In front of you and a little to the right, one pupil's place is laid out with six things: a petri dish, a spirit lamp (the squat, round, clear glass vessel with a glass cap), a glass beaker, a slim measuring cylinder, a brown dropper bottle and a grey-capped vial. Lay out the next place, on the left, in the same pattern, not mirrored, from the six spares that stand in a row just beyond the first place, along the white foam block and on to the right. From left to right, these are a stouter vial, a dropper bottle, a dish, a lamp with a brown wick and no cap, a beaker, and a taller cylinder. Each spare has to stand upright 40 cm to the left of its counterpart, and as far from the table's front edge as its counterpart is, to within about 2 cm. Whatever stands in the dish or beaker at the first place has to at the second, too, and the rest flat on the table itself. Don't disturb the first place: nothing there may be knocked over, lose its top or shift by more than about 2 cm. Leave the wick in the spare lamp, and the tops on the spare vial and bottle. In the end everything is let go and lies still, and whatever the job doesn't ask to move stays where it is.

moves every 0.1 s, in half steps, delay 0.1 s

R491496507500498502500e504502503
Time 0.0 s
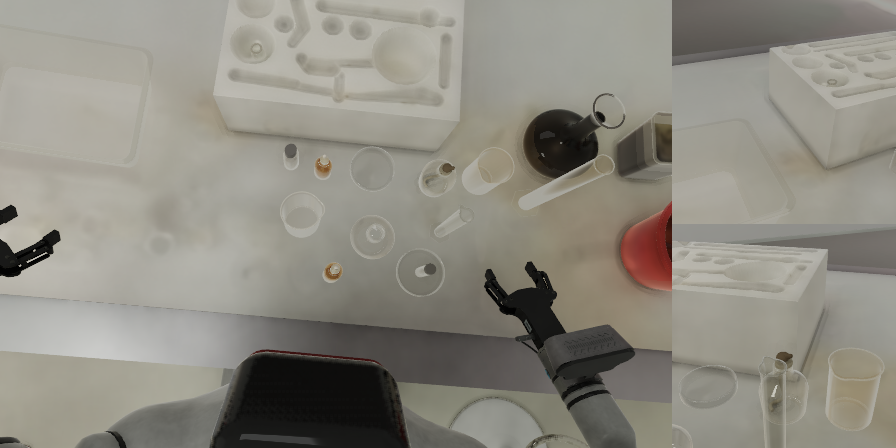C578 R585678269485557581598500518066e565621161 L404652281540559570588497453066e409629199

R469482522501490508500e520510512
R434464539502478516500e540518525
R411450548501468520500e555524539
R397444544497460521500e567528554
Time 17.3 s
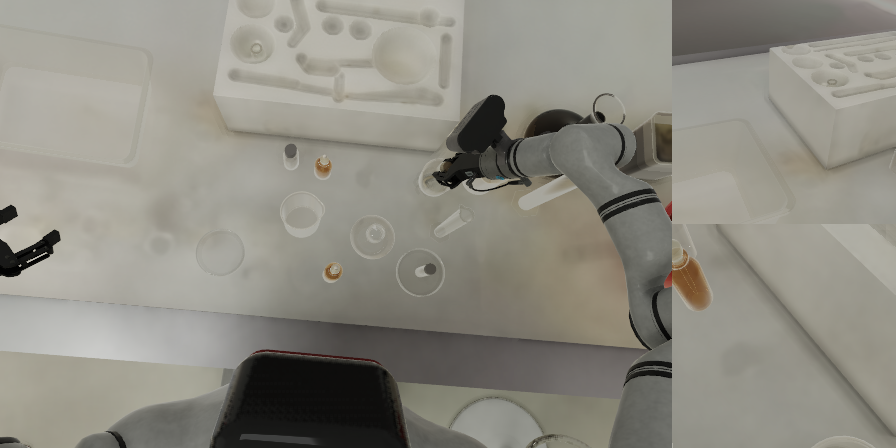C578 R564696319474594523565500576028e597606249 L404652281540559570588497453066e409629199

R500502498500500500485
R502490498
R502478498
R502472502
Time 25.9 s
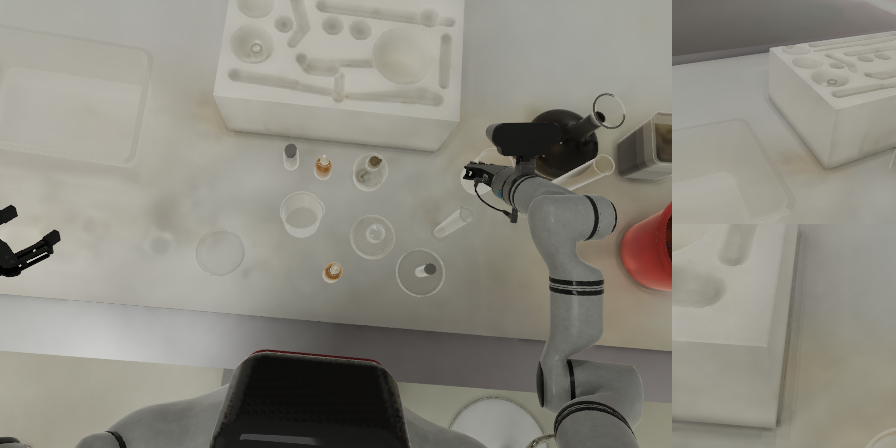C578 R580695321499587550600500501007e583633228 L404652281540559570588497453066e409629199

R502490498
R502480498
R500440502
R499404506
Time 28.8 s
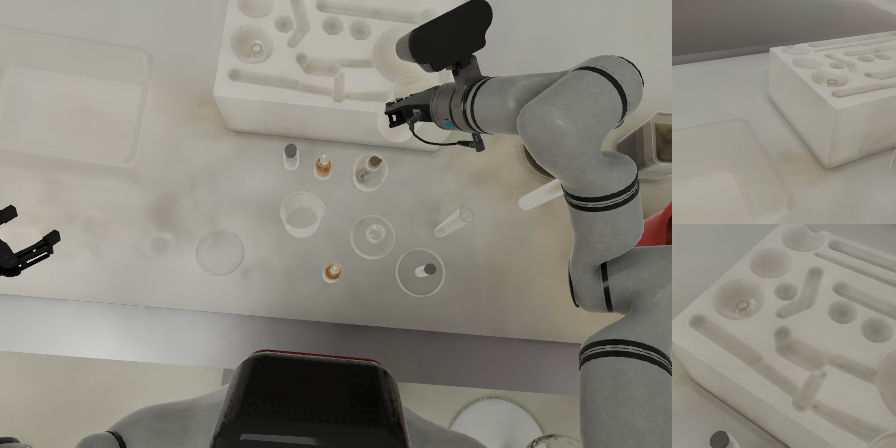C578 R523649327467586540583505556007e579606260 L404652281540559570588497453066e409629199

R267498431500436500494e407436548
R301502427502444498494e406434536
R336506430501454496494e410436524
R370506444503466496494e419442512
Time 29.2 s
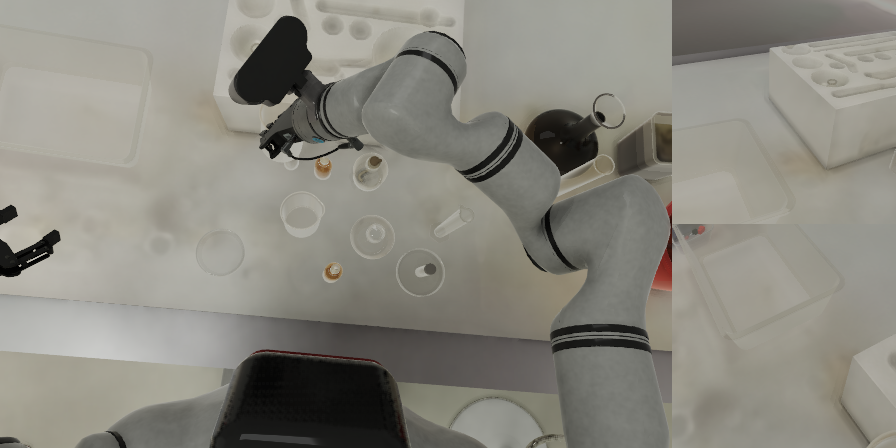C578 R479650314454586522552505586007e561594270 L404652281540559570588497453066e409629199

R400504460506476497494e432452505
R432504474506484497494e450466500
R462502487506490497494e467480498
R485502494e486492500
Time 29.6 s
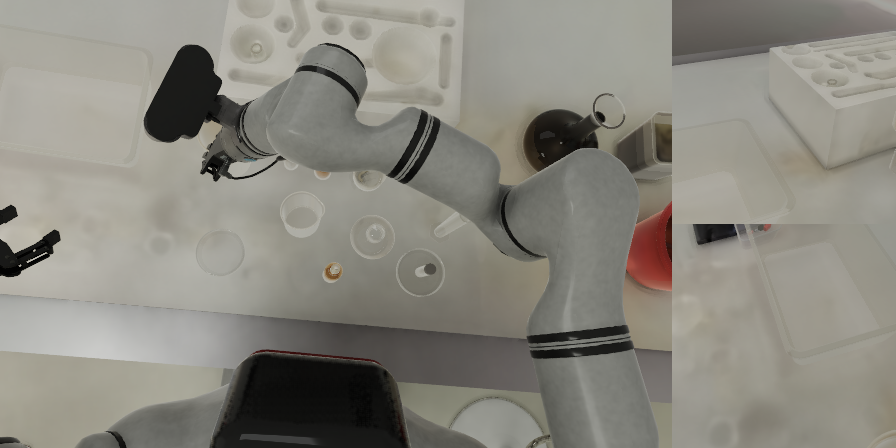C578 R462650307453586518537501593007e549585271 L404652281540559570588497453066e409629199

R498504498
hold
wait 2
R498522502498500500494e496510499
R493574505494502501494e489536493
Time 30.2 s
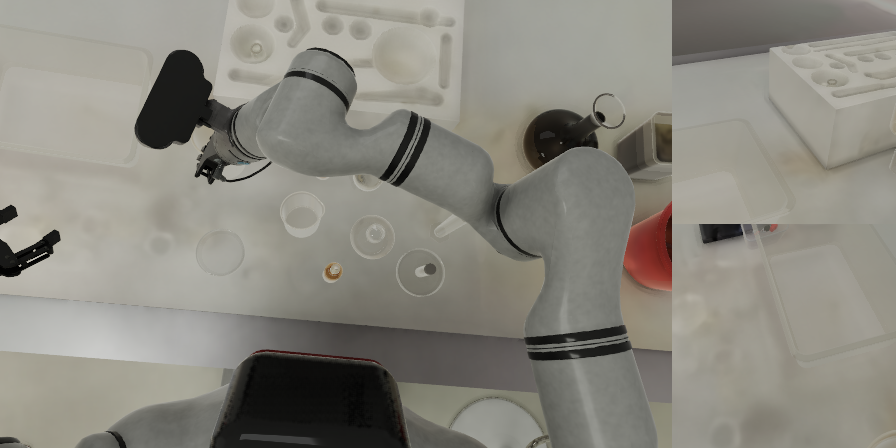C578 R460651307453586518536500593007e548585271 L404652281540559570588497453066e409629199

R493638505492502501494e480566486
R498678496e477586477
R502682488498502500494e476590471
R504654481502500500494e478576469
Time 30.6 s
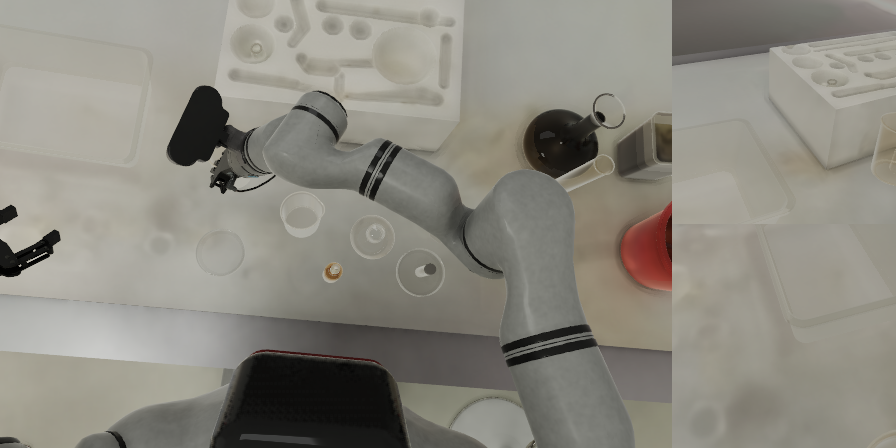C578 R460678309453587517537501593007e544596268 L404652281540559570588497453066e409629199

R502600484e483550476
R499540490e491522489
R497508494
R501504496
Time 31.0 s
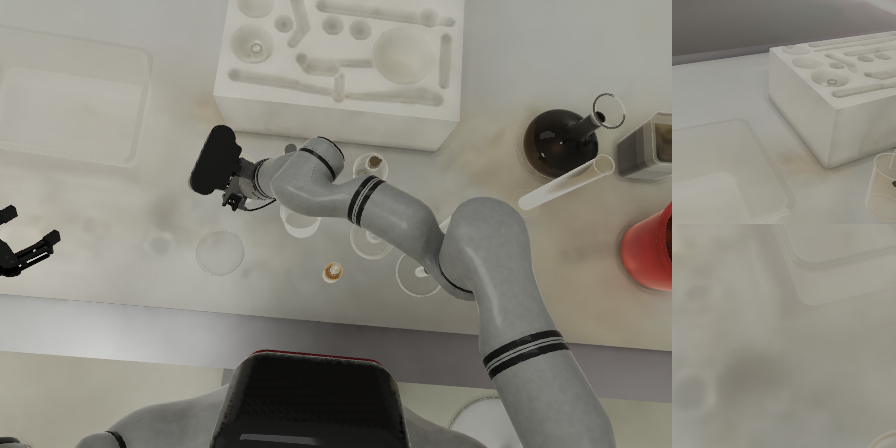C578 R460694307453586518536500593007e542605264 L404652281540559570588497453066e409629199

R502504498
R502504498
R502504498
R501504496
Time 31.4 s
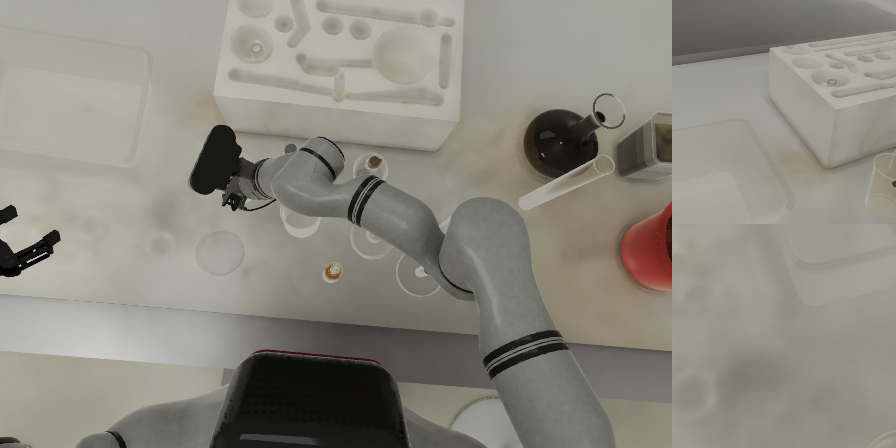C578 R460694307453586518536500593007e542605264 L404652281540559570588497453066e409629199

R501504496
R501504496
R502504498
R502502498
R504502498
R504502498
R504502498
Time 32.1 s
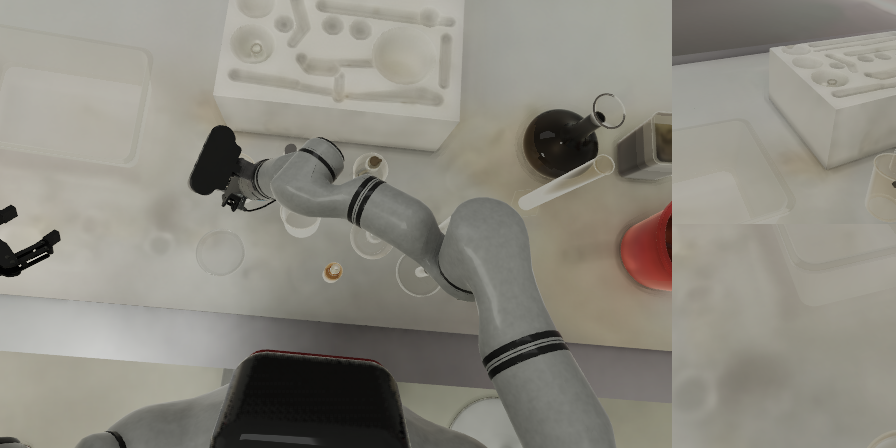C578 R460694307453586518536500593007e542605264 L404652281540559570588497453066e409629199

R504502499
R504502499
R504502499500500498540
R502502500500500498540
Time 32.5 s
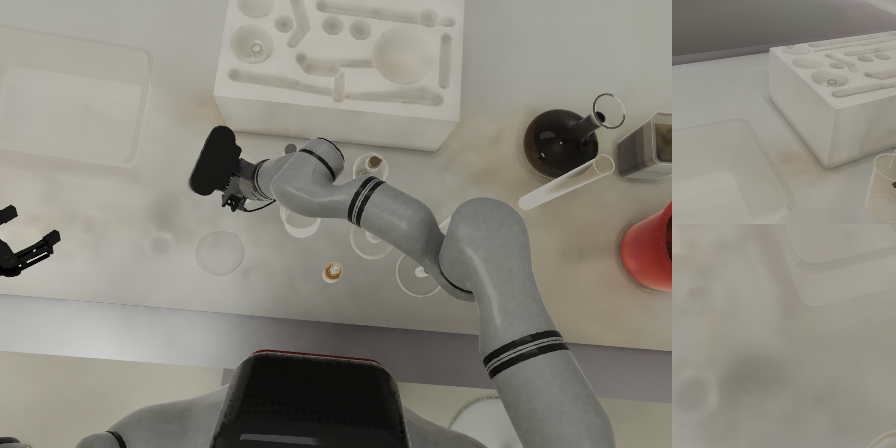C578 R460695307453587518536500593010e542605264 L404652281540559570588497453066e409629199

R498496502502500500540
R494494503502500502520
R497484504502500502507
R501476506
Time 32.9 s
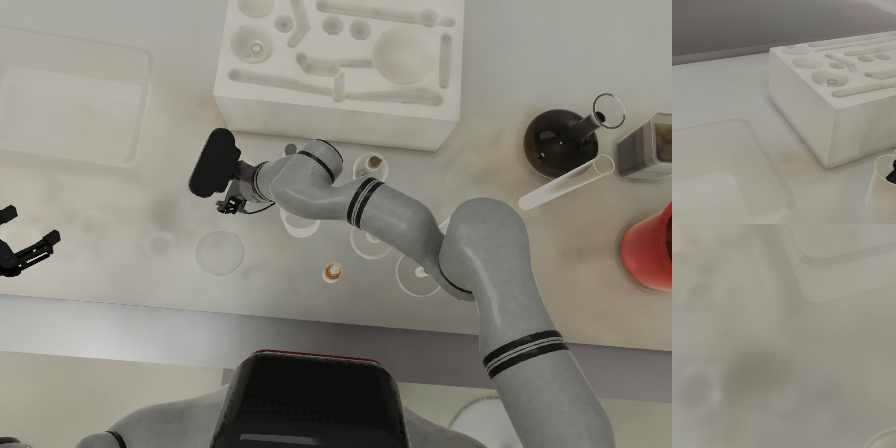C578 R460695306453587518536500593053e542604264 L404652281540559570588497453066e409629199

R502450504
R502426504e517442526
R501448508e510454519
R501478508
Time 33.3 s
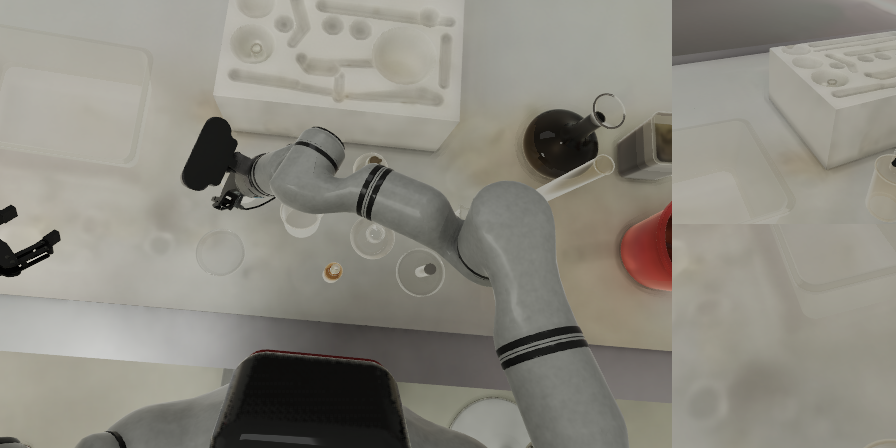C578 R460685306453586518537501593053e545599267 L404652281540559570588497453066e409629199

hold
hold
hold
hold
R509496505e504498501
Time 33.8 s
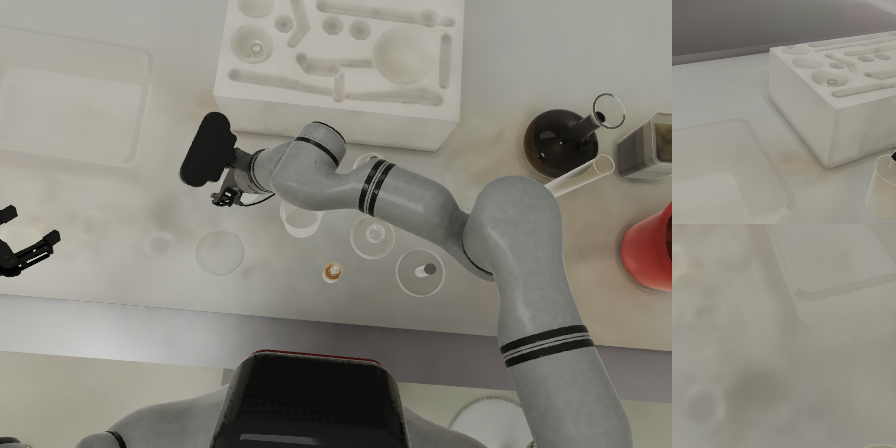C578 R460684307453586518537500593053e546597268 L404652281540559570588497453066e409629199

R531486518496502501500e523498505
R565472534492508501500e549500508
R601458549488512504500e577500506
R636448555490510503500e601500501
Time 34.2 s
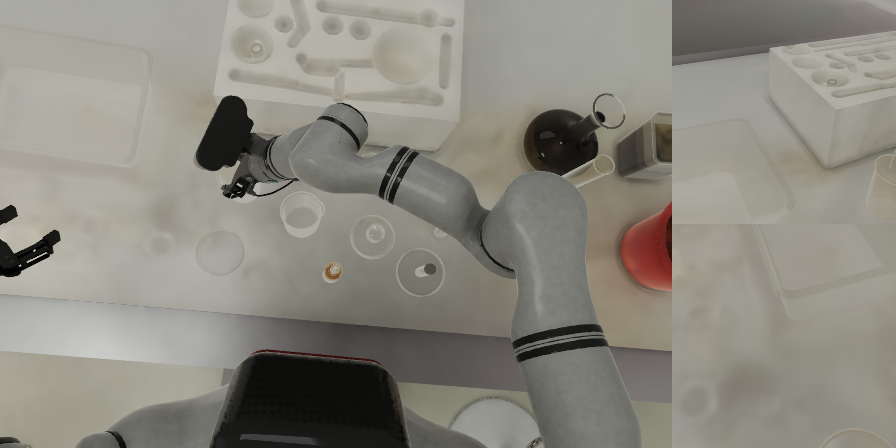C578 R468679310453587516538504592053e552596269 L404652281540559570588497453066e409629199

R666438553491512505500e618498491
R687432544493508505500e628496479
R708426532497506504500e631492465
R715424511500506502500e629490451
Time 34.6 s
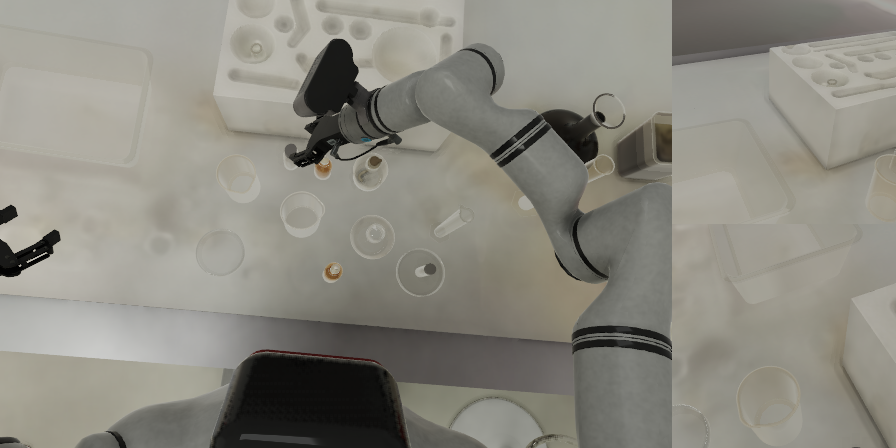C578 R501665319450585513541510591053e575596266 L404652281540559570588497453066e409629199

R715428490504502498500e621486440
R704434474507498495500e606482434
R680438461509498493500e588480434
R652450456507498491500e569480441
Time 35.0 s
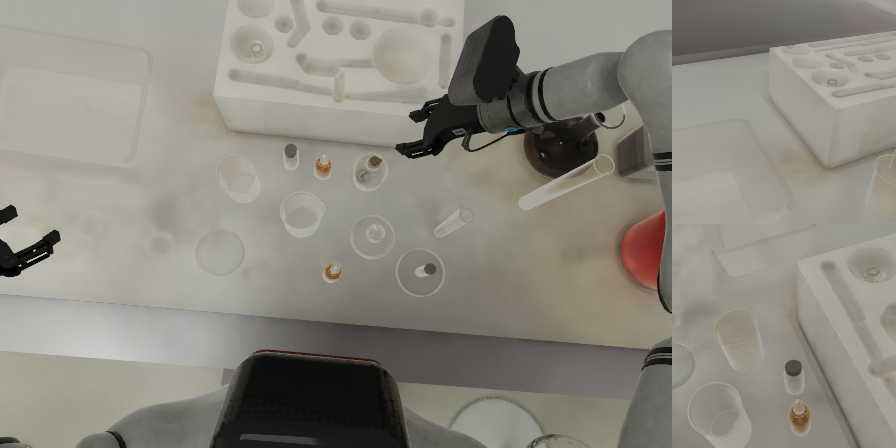C578 R541650317450585517539505592053e597593256 L404652281540559570588497453066e409629199

R610464460505498491500e546482454
R565478473503498494500e529488472
R527492488e511494489
R508498497
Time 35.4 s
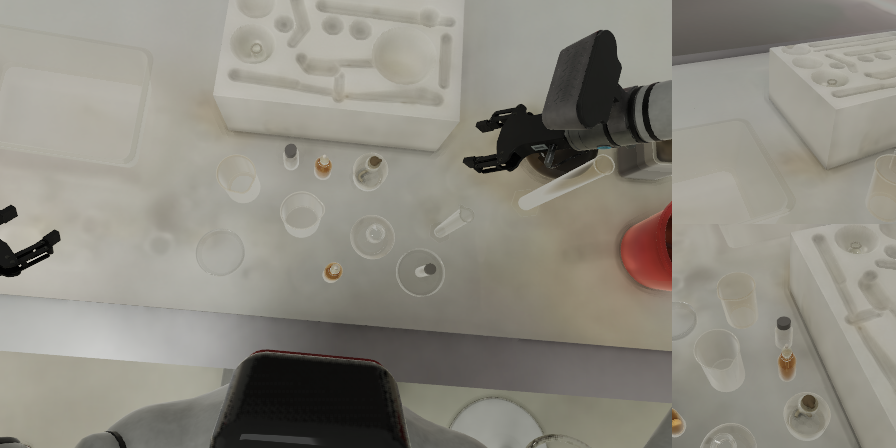C578 R560643311454587519537500593053e606590247 L404652281540559570588497453066e409629199

hold
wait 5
L505506505498500498500e501502506
L519520522495504495500e499506520
L542538543491510491500e499512542
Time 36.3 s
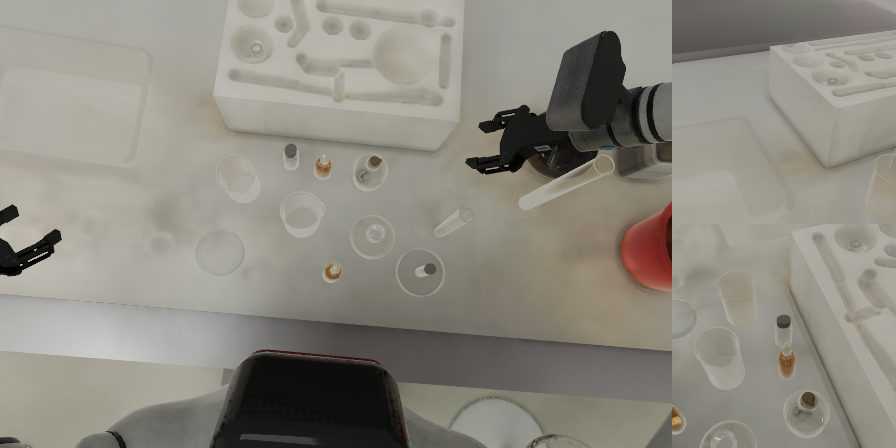C578 R560643310454587519537500593053e606590247 L405653281540560569588496452066e409630201

L563554563484514488500e500516564
L584564574478518489500e505518582
L603570579475522495500e512516595
L619572579474526501500e520512604
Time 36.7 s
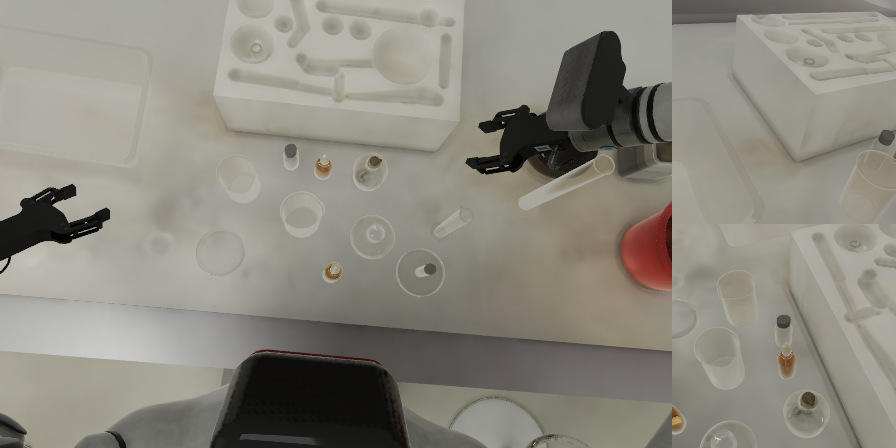C578 R560643310454587519537500593053e606590247 L418665293551565556582483445066e410632214

L625570575475530509500e528506611
L622562567478534519500e535498612
L615554560482534529500e540490608
L600542556488532534500e547484599
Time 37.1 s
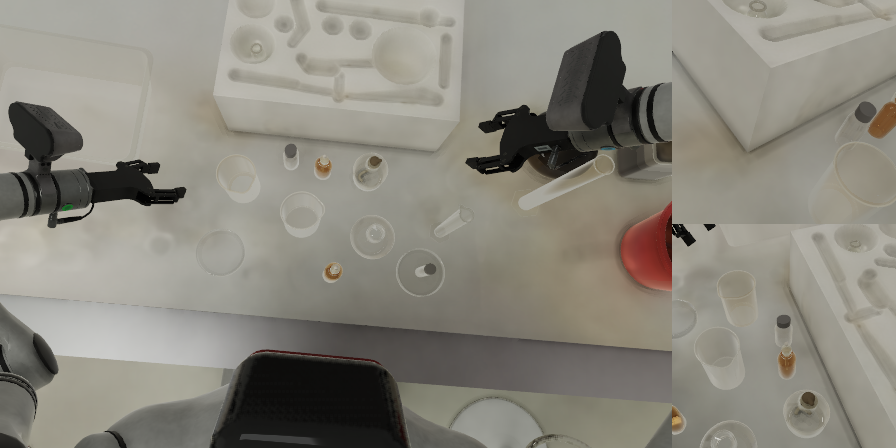C578 R560643310454587519537500593053e606590247 L442680307553579531571478433066e415633235

L581530552495528537500e549480586
L565518550501524536500e548478574
L548506544504520532500e542478557
L533500536505514526500e532482542
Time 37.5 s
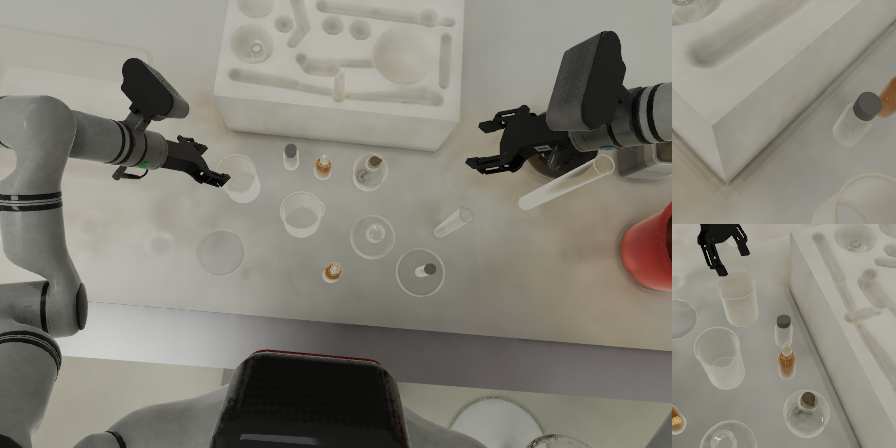C578 R560643310454587519537500593053e606590247 L457686316536591519561492421066e424629251

L519498524504510516500e519488524
L507500509503504506500e509496509
hold
hold
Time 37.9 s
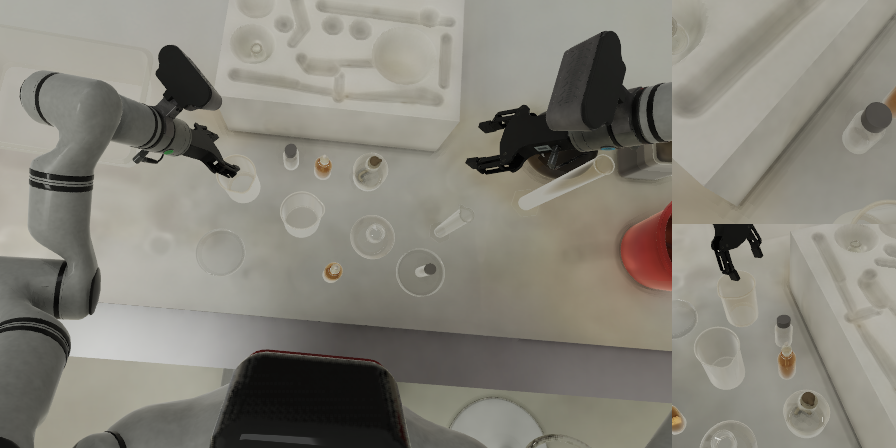C578 R560643310454587519537500593053e606590247 L461686320528594519557500418066e428627256

hold
hold
L502522502e509508495
L502564500e528522480
L503578492e531526476
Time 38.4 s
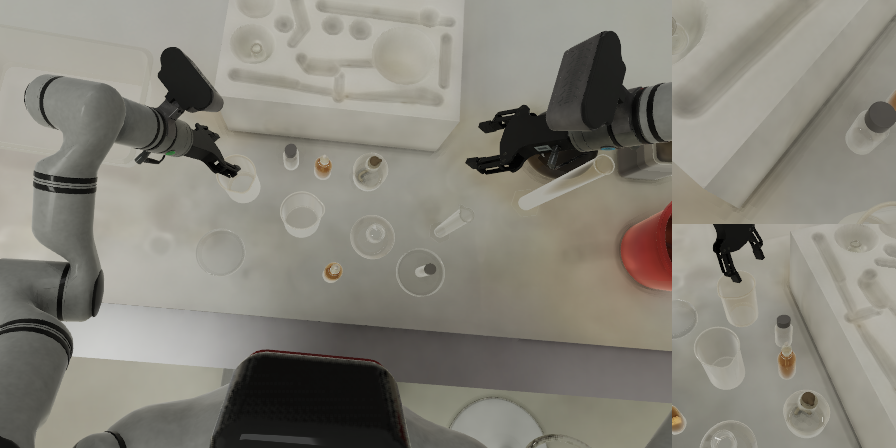C578 R560643310454587519537500593053e606590247 L460689321528594520557501418066e429628256

L505546489e518516486
L504512498
hold
hold
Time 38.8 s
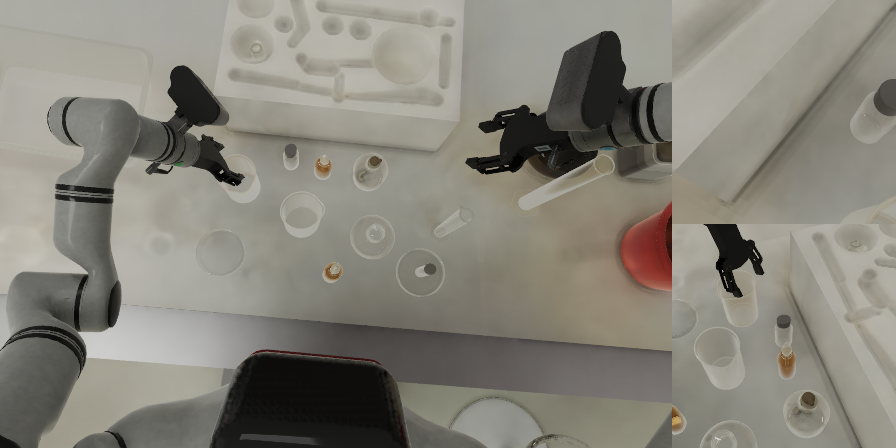C578 R560643310454587519537500593053e606590247 L461697320528594520557500418066e432631253

hold
L502500498500500500460
L502500500500500500460
L500500500500500500460
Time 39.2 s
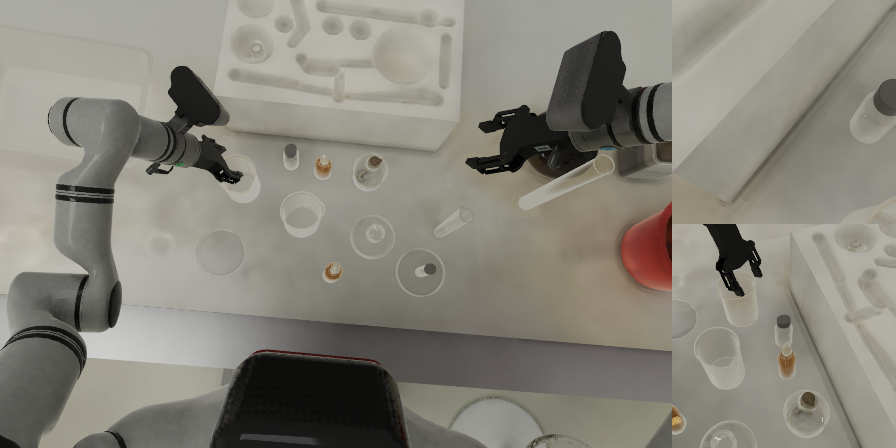C578 R560643310454587519537500593053e606590247 L461697320528594520557500418045e432631253

L500500498500500500465
L500500500500500500477
L500500500500500500492
L498502498500500500495
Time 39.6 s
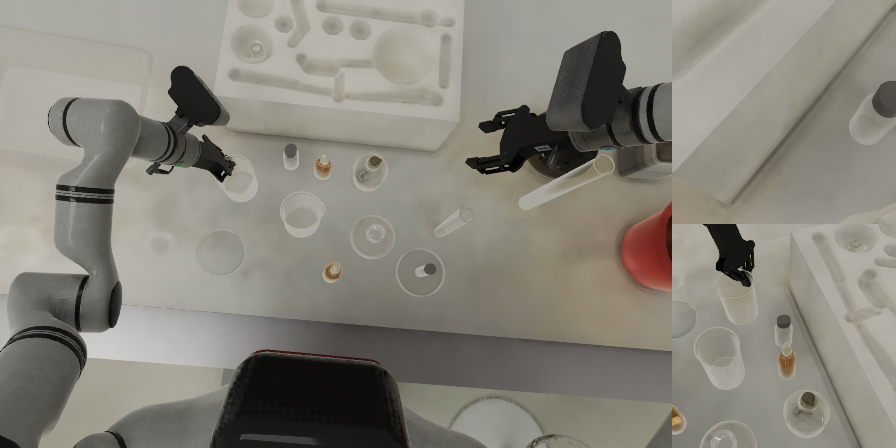C578 R560643310454587519537500593053e606590247 L461697320528594520557500418005e432631253

L498502498500500500495
L498502498498500500495
L498490500
L498478498
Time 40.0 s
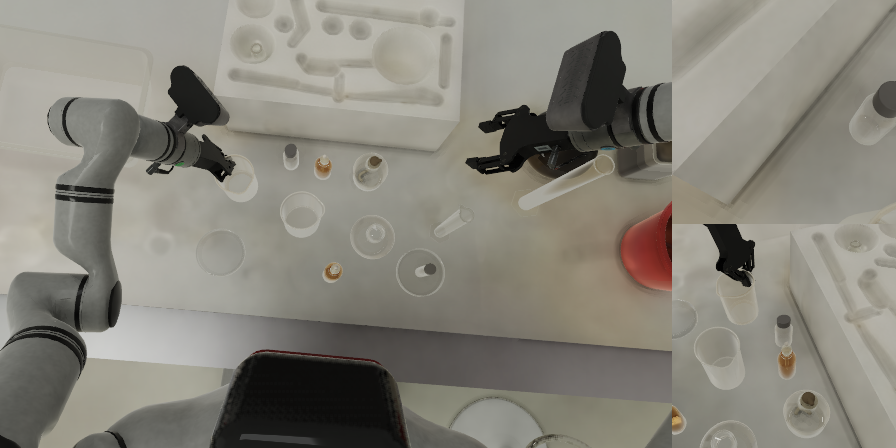C578 R560643310454587519537500593053e606590247 L461697320528594519557500418005e432631253

L501470504
L503472506
L502482504
L502492504e488496500
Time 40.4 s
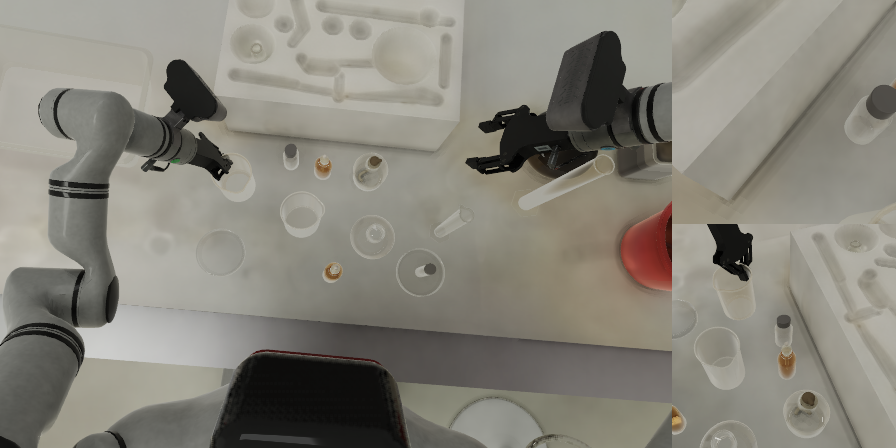C578 R560643310454587519537500593053e606590247 L461693319528594519557499418005e432630254

L502496504e488498500
L501496504
L501496504
L502496502
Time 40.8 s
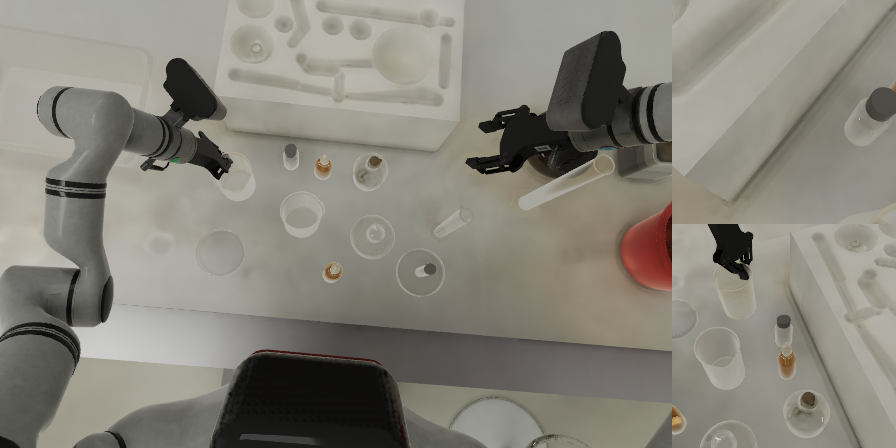C578 R560643310454587519537500593053e606590247 L461692320528594519557500418005e430630254

L502498502
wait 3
L479498495500496500495e489504489
L426494475500490498495e462510469
L364488449499482496495e434514442
L329486425498478500495e420512424
L342484418499480504495e427506423
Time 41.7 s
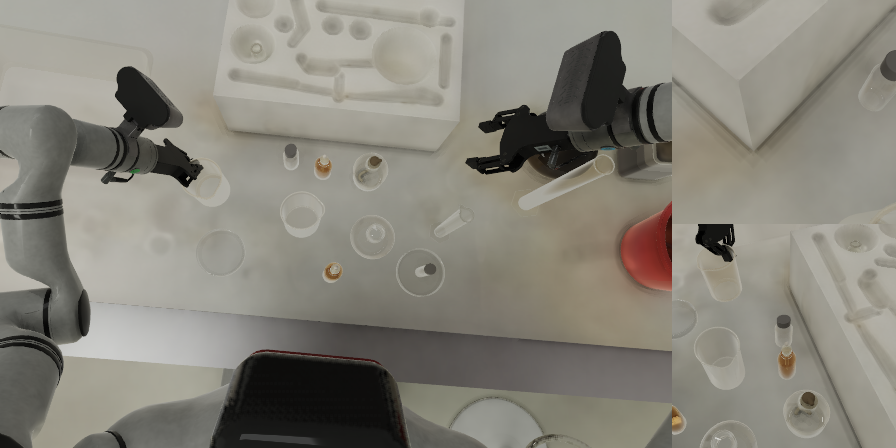C578 R560643310454587519537500593053e606590247 L443690314529593522563499423005e422631247

L393488435499488504495e452502444
L454496470e481500474
L491500493
hold
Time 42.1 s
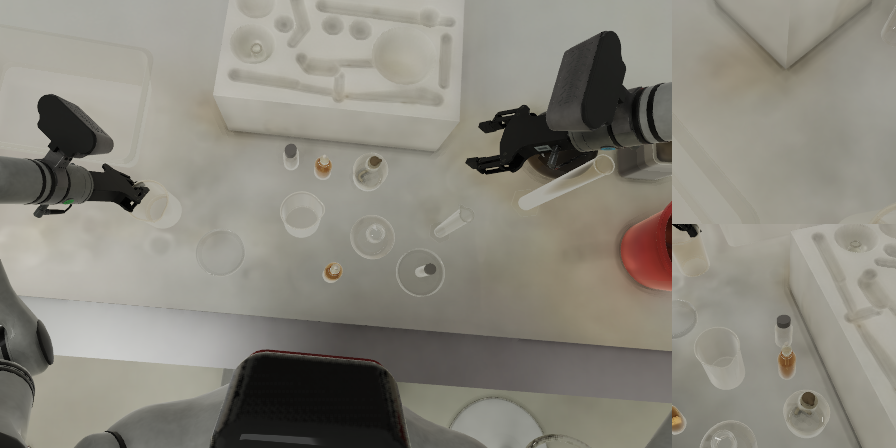C578 R560643310454587519537500593053e606590247 L426688304525594523569500427005e413631238

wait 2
L484502502500496500495e494498497
L447506511498484500495e475486497
L395510518498470500495e453472496
L357506520500460502495e440460492
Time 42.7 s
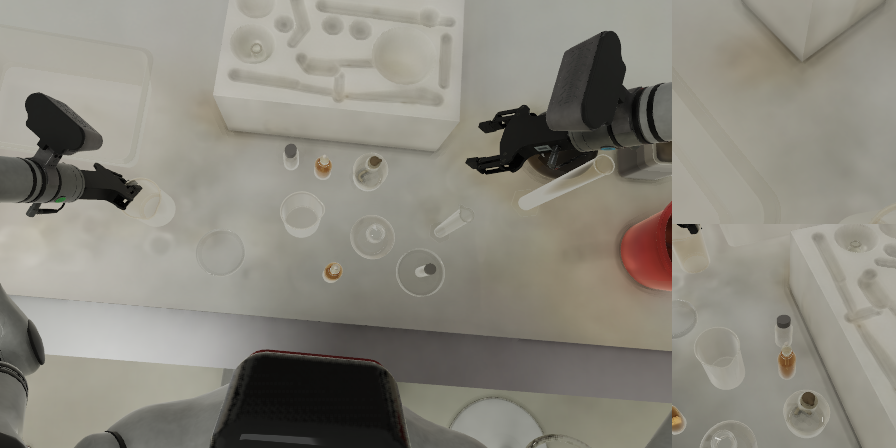C578 R560643310454587519537500593053e606590247 L419689305524594524574498433005e410629238

L345498516500458502495e438454492
L358490512502462502495e447454493
L402488509502474504495e465468494
L458492501502488502495e485486496
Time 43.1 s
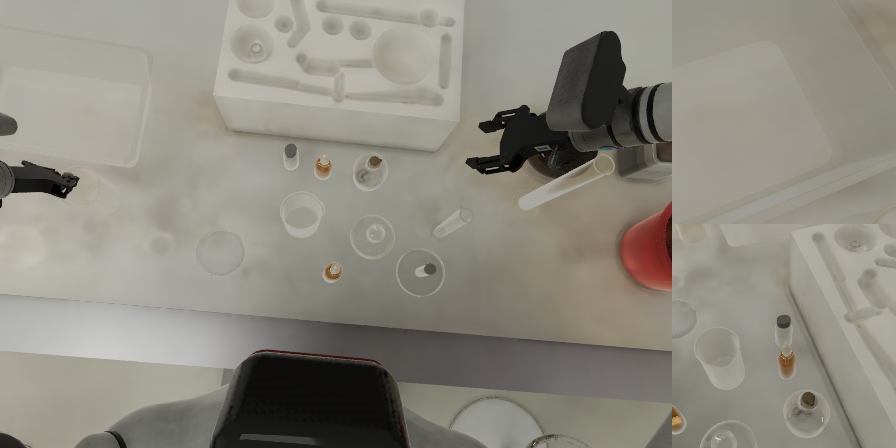C578 R560643310454587519537500593053e606590247 L392689308516594530589499455005e400622236

L492498499
L500500498
hold
hold
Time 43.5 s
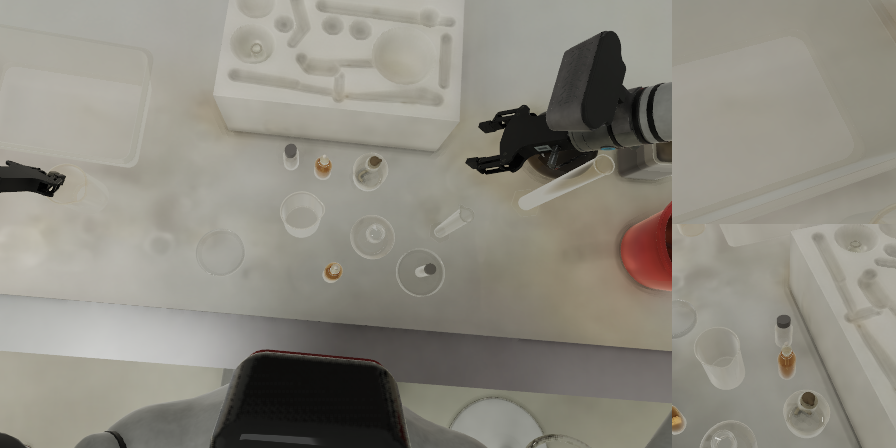C578 R560643310454587519537500593053e606590247 L388688308515594531590500457005e399621236

L500516502e506506503
L502548500e519518504
L506558497e523520503
L508534497e512512502
L504508501
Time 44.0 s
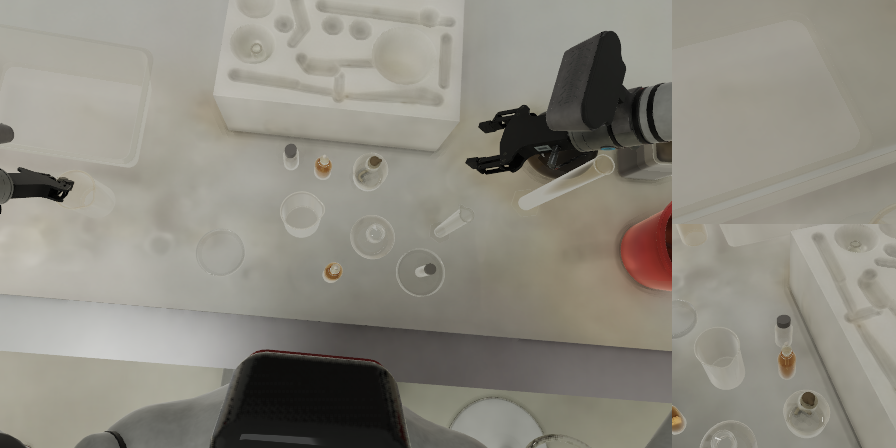C578 R560643310454587519537500593053e606590247 L389696308515594531591500458005e401623236

hold
hold
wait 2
L500498500500500500540
L500498500500500500540
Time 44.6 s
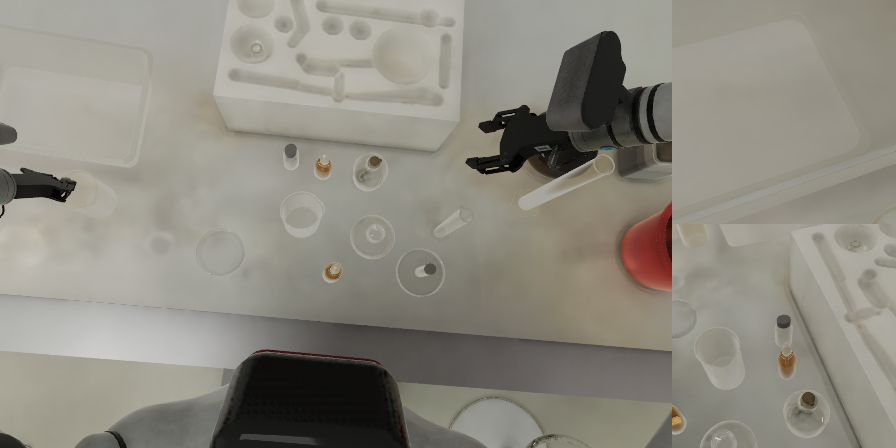C578 R560643310454587519537500593053e606590247 L389696308515594531591500458009e401623236

L500500500498500500540
L500500500498500500522
L500488500500502500509
L498478498
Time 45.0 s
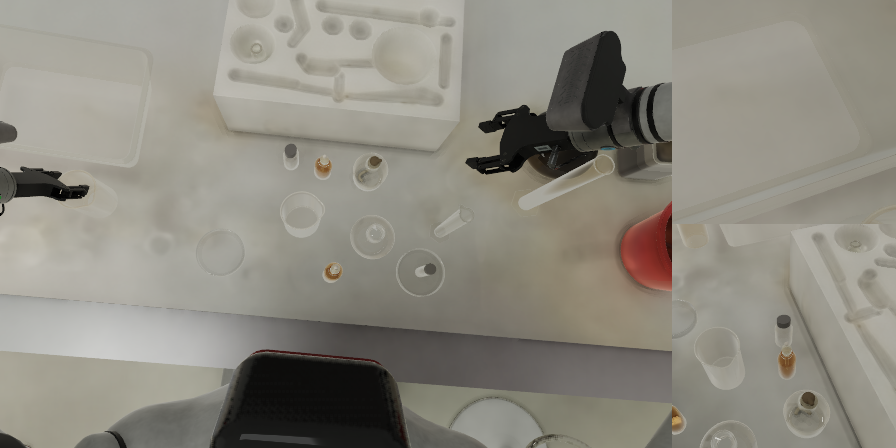C578 R560643310454587519537500593053e606590247 L389696308515594531590500457052e401623236

L498470500
L498470500
L498470500
L498470500
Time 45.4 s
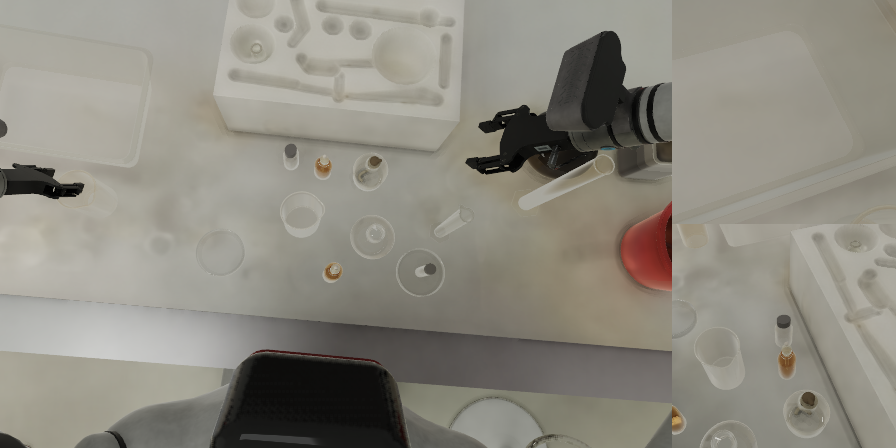C578 R560643310454587519537500593053e606590247 L389691308515594531590500457053e400622236

L500470502
L500472502
L500472502
L498470502
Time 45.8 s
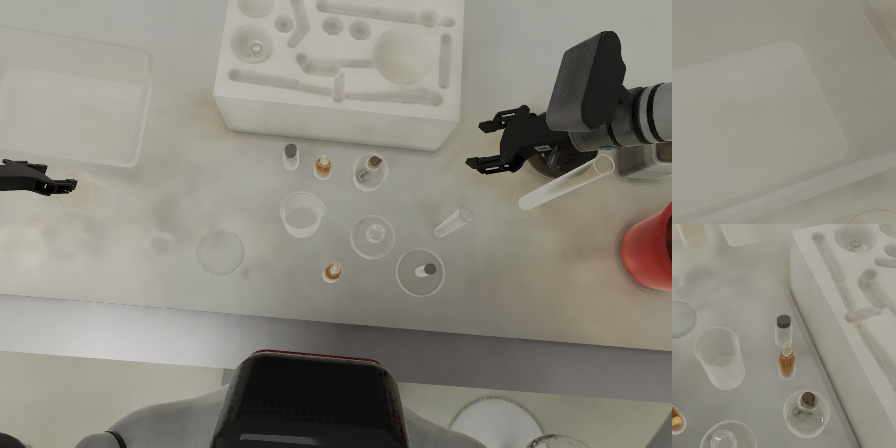C578 R560643310454587519537500593053e606590247 L389685308515594531590500457053e399620237

L498468502
L500468502
L500468502
L500472502
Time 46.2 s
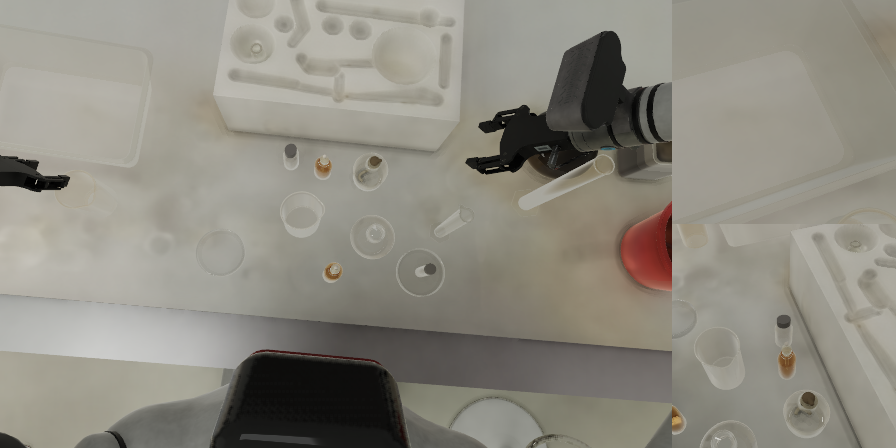C578 R560643310454587519537500593053e606590247 L389679308515594531590499457053e397618237

L498484502
L500494502
hold
hold
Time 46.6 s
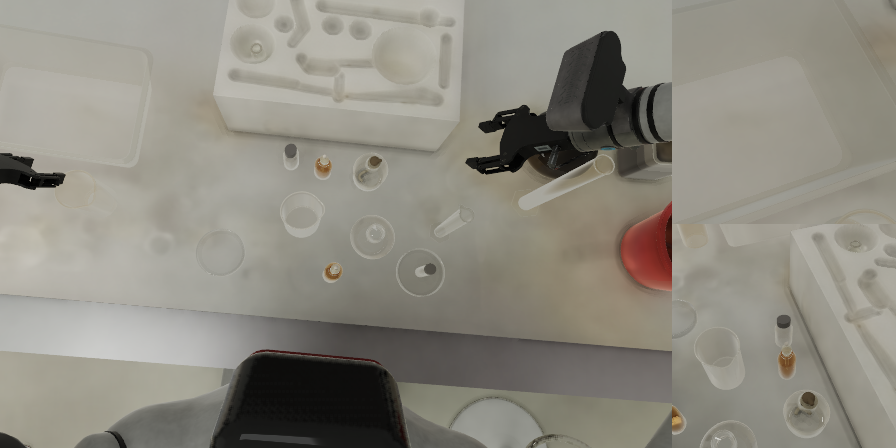C578 R560643310454587519537500593053e606590247 L389677308515594531590500457053e397618238

L537506523502506498500e512508513
L640518573511526491500e545528539
L777522615520552481500e589548565
L710512578514538484500e567532548
L758490563518544480500e585530550
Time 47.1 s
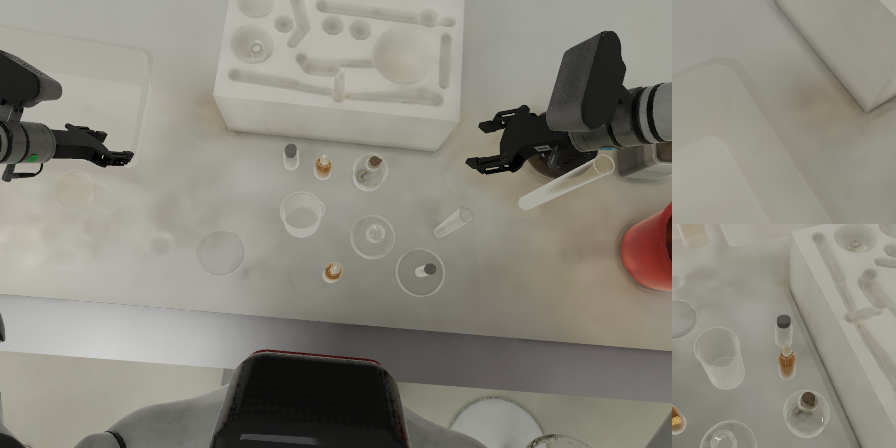C578 R560643310454587519537500593053e606590247 L420680322528590533579498439053e407623246

L843472548525558477500e616532556
L771470525520548479500e588522539
L713464493514538484500e572512525
L668470488513528488500e561506518
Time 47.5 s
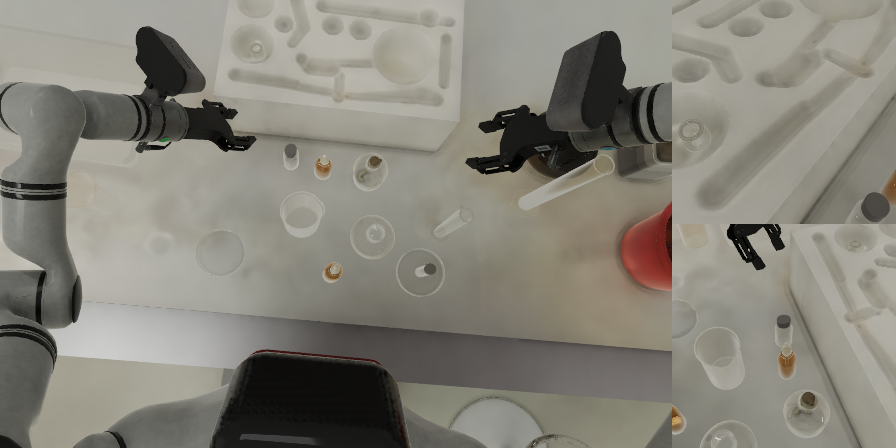C578 R560643310454587519537500593053e606590247 L472675329550580532556499417053e423627254

L621474484509522489500e542504511
L524496497
hold
hold
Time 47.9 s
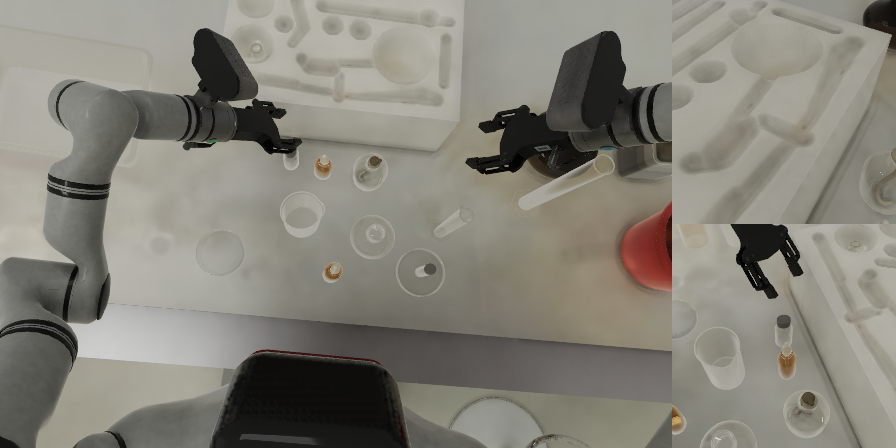C578 R560643310454587519537500593053e606590247 L490672328557576530546500411053e430628255

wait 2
L500512500498500500508
L500524500500500500508
L500530500500500500506
L500532498
L500530498
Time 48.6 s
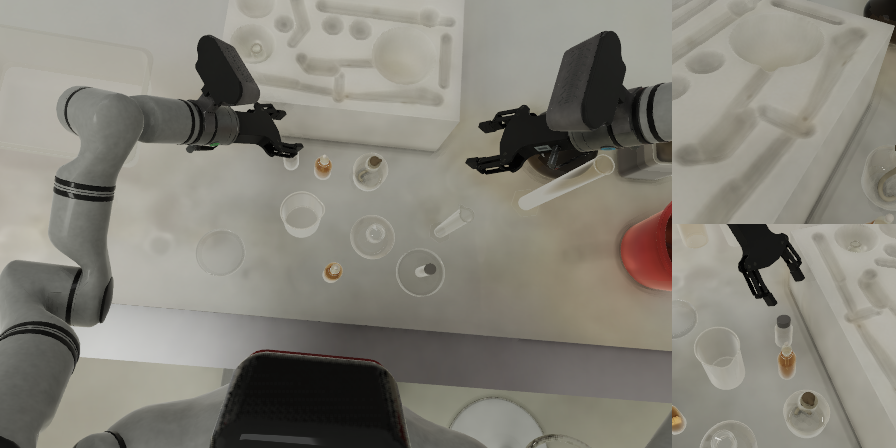C578 R560643310454587519537500593053e606590247 L491676328557576530546500411061e430629255

L500530498e489502491
L500532498e485500494
L494524501
L496524501
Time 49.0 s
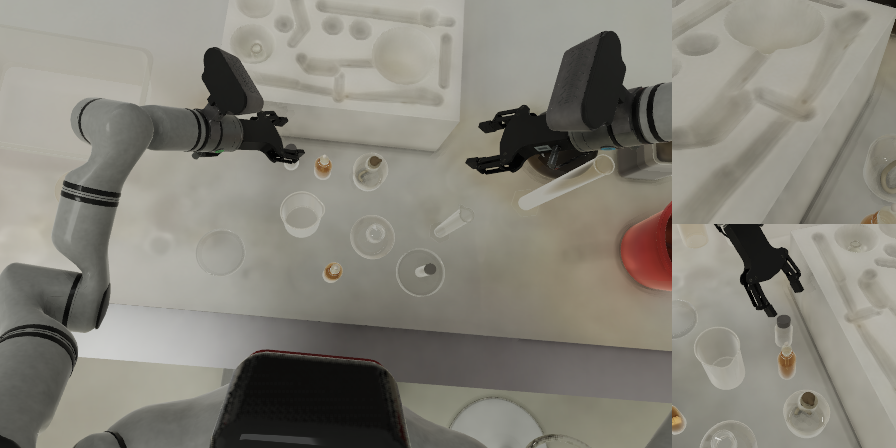C578 R560643310454587519537500593053e606590247 L491682328557576530546500411061e429630253

L498528500
L500532498
L500526498
L502524498e490498497
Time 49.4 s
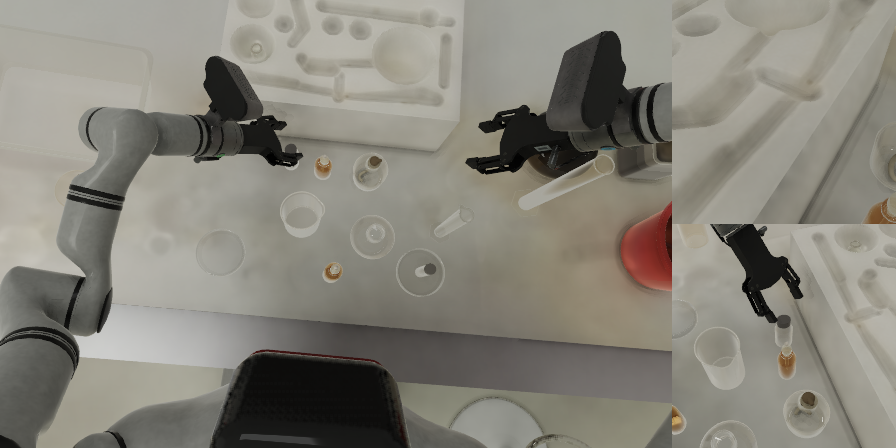C578 R560643310454587519537500593053e606590247 L490687328557576530546500411061e429630252

L502528498e488498498
L494528503
L496524502
L500522500
